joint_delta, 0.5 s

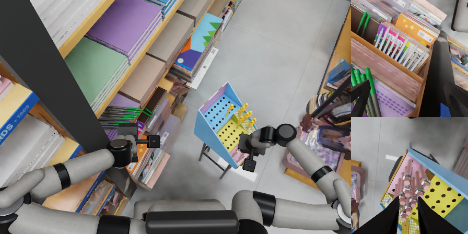R joints 41 99 49 -134 -13 -46 -72, 310 -273 168, 0 1 -100, 28 96 1, 22. L joints -94 75 -101 -141 16 52 -34, 304 186 297, 29 2 -96, -96 0 -29, 89. Camera -43 41 1259, 42 -2 -91, -2 -100 1

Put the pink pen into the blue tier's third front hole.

R516520491506472515534501
